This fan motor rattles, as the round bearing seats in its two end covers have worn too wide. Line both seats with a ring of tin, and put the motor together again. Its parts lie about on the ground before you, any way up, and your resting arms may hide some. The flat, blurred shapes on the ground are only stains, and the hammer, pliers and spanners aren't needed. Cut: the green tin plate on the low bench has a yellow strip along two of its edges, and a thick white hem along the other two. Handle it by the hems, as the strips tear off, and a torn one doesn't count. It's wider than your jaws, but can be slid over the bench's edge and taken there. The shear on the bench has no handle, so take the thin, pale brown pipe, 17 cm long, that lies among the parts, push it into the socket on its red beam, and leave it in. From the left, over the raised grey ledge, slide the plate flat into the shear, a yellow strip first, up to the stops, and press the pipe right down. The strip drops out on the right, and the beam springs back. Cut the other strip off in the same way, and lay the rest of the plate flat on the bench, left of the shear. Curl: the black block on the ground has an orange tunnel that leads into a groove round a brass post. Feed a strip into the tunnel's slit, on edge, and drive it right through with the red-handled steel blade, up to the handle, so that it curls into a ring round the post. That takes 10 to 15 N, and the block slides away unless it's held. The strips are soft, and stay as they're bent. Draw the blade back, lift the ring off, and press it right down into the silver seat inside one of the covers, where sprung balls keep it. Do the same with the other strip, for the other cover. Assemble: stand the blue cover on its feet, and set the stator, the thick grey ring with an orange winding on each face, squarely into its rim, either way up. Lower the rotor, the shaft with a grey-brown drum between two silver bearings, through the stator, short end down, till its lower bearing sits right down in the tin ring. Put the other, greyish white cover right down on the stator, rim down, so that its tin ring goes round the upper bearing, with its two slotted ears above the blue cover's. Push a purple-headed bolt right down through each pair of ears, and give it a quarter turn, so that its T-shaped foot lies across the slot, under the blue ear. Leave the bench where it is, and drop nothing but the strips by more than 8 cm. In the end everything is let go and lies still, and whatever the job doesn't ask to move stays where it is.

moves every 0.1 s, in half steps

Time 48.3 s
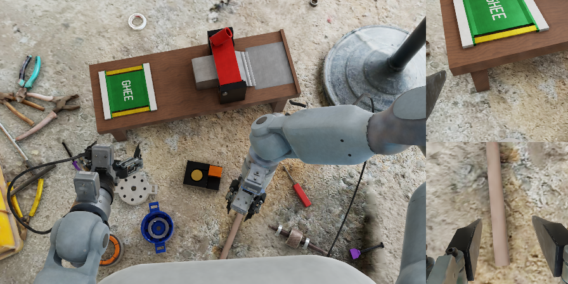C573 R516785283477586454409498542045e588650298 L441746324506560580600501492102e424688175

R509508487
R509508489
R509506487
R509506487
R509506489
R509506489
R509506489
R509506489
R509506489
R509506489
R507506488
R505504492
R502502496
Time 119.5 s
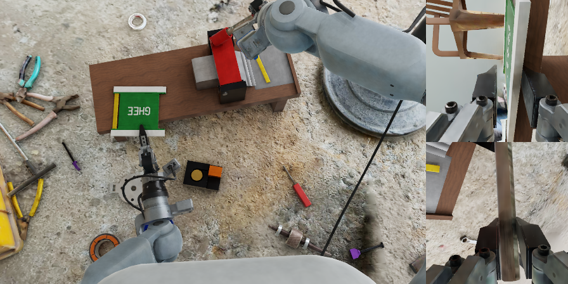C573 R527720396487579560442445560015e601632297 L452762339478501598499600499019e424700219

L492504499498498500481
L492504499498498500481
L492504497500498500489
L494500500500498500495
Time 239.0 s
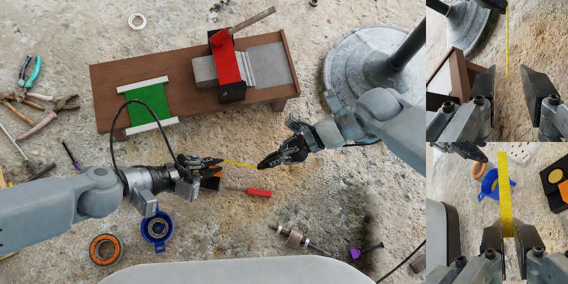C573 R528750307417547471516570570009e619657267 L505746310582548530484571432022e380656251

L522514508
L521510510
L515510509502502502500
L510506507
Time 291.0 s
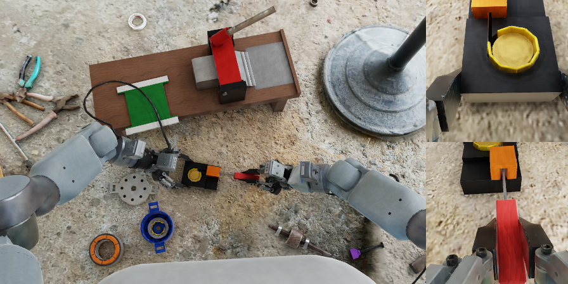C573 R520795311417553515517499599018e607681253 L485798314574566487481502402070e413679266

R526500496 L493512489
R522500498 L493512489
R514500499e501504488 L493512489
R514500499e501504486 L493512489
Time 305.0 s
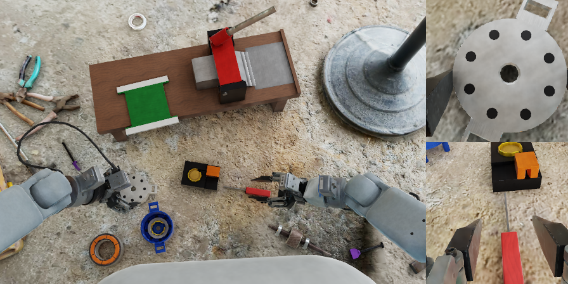C573 R526787302413546515519504598056e615679241 L445794303549586516539495408086e378662239

R496432498490514533540 L540432505486492475490
R494430494490514533536 L551436518484490471490
R494434494488512533524 L549444518482490471490
R494430494490512533512e495514460 L545448515482488471490
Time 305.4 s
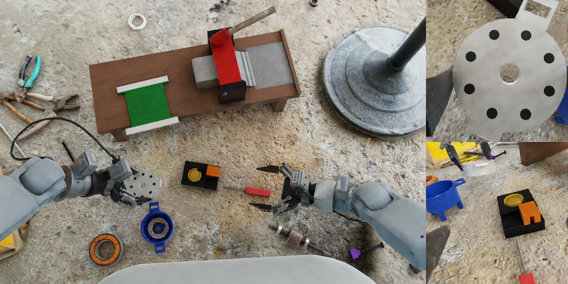C573 R524772301405525521526518595099e616679236 L455782303565575509542474413086e378661239

R494432498490514533500e491516453 L545448515482488471490
R490428497489516535500 L545450511482488471490
R490428495489514535500 L545450513480488470490
R488430493489512535500 L545450511480488468490
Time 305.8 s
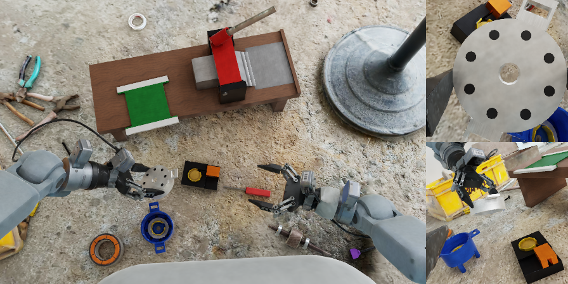C573 R522756300405502530529533590100e614681228 L465772305580560505541452423086e380663240

R488430493490512533500e484516451 L545450511482488469490e516526497
R488428493490512533500e480518444 L543452509480488470490
R490432501489514535500 L545450511480488470490
R486440503489514535500 L545448511482488471490
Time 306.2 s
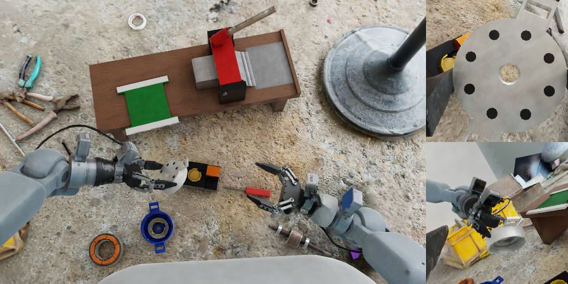C573 R519742300410481539527547584100e610684220 L475762306591541505534432435086e383668240

R474458504493508520500 L545448509480488468490
R465472508 L548450507480490468490
R463476515e487510491 L546452507480490470490
R459482517e476516492 L546450507480488470490
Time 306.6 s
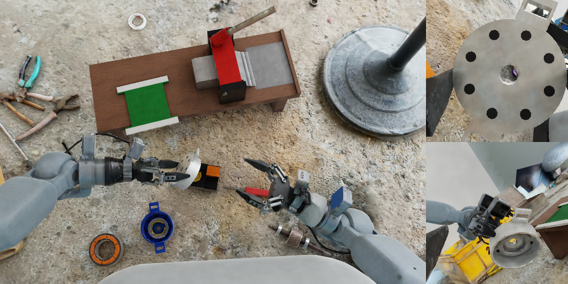C573 R512737302412477541526550582100e608686218 L486751307598521507522417449086e387673240

R477488514 L546448507480488468490
R494494506 L548448505480488468490
L528470506489494483490
L524472504491496485490
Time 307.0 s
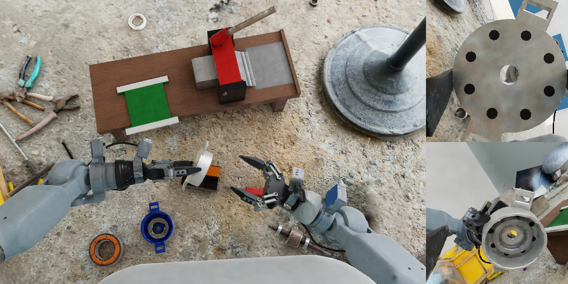C573 R510736303412477542526550582100e606687217 L493744307599505512510409460086e390677238

L527462508487492479490e517522483
Re489506489 L532464504487492479490e520524479
Re489508489 L518478501495496488490
L514478505497496490490
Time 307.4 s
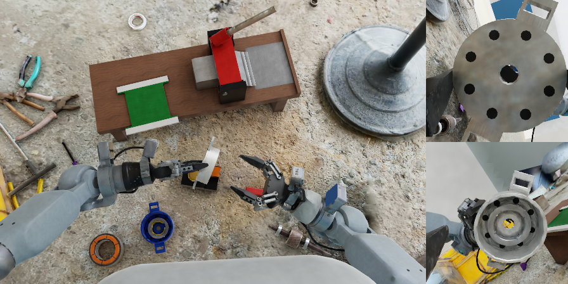C573 R510736303412477542526550582100e605688216 L498739308599496516501406467086e393680236

L514476507495496490490
L516480503495496490490
L514482503495496492490
L512484503495498492490
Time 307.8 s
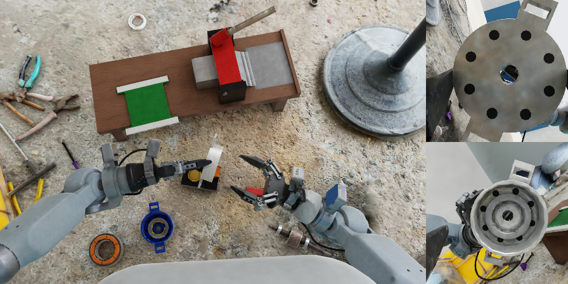C573 R510736303412477542526550582100e605688215 L501736308598491519496404471086e394682234

L512482503497498492490
Re491506491 L510482505497496492490
Re491506491 L508484505497496492490
L508488503
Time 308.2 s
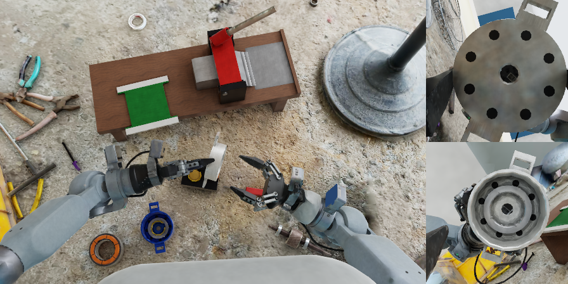C573 R510736303412477542526550582100e604689214 L503734308597487521492404474086e395683234

L504492504
L500492504
L500492504
L498494504
L498494504
L498494504
L500494504
L500494504
L500496502
L500496502
L500496502
L500496502
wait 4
R483496509
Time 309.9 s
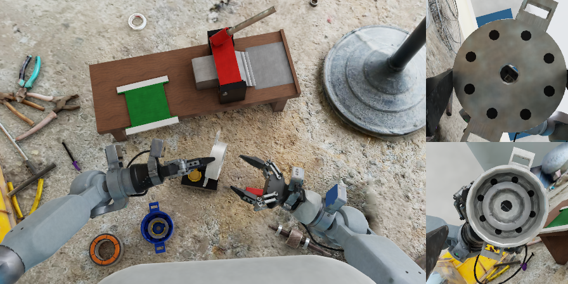C573 R510736303412477542526550582100e604689215 L503733309597486521492404474086e395683234

R471492516
R467488518498500500500
R475490514
R479492511
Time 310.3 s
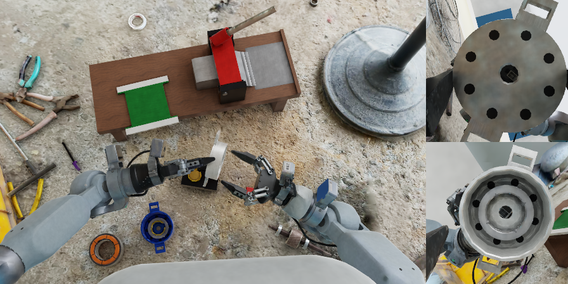C573 R504735306412478542526551582100e603690216 L503733309597486521492404474086e395683234

R481494509
R483494509
R485494507
R485494507
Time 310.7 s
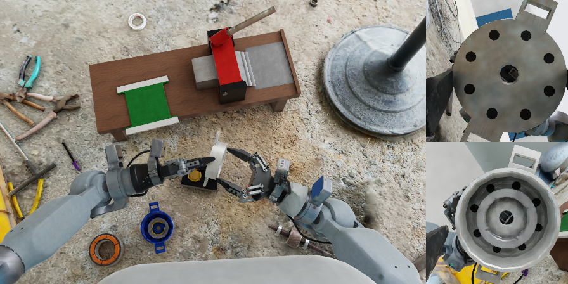C573 R501734307412478542526551582100e601690216 L503733309597486521492404474086e395683234

R485496507
R490496505
R496498504
hold
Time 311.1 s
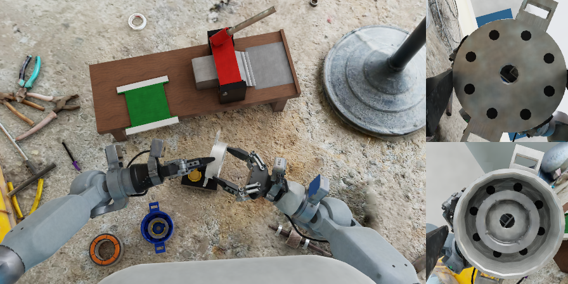C573 R500733308412478542526551582100e601691217 L503733309597486521492404474086e395683234

R498498502500500500460
R498500502500500500460
R498500502500500500460e492504495
R498500502500500500460
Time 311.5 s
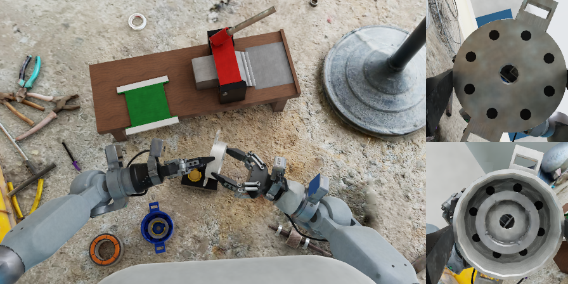C573 R500733308412478542526551582086e600691217 L503733309597486521492404473086e395683234

R500500500500500500460
R498500500500500500460
hold
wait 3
L500500498500502500516
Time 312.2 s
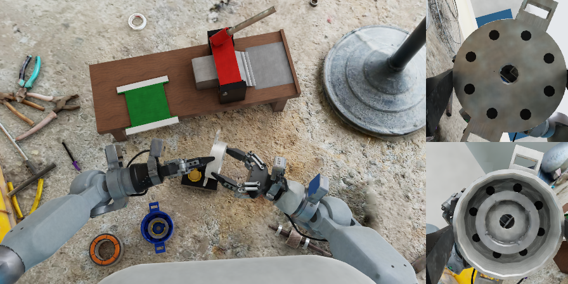C573 R500733308412478542526551582086e600691216 L503733309597486521492404474086e395683234

L500500498500500500516
L500500500500500502514
L500504500500500502506
L498506500
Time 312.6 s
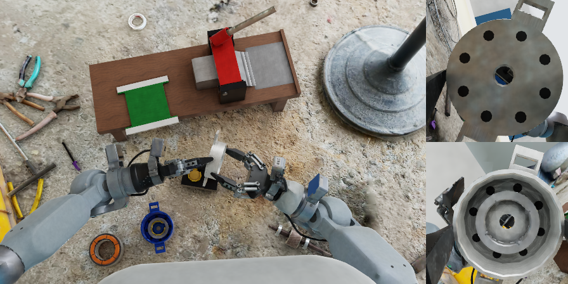C573 R500733308412478542526551582086e600691216 L503732309597485521491404473101e395682234

L498506500
L498506500
L498506500
L498506500
L468512494
L441516486
L427524483
R503520490501496486490 L438534473503504518500
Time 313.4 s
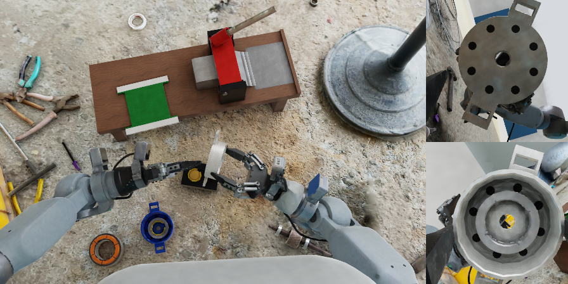C573 R500734308411480541527551582086e601691216 L492735306597487520493404473101e391680232

R506538478500492472490 L444544466506508534500
R505524484499494480490 L466522477504506522500
R501520484501492480490 L474518474505506520500
R502538478502490470490 L465536463508508531500
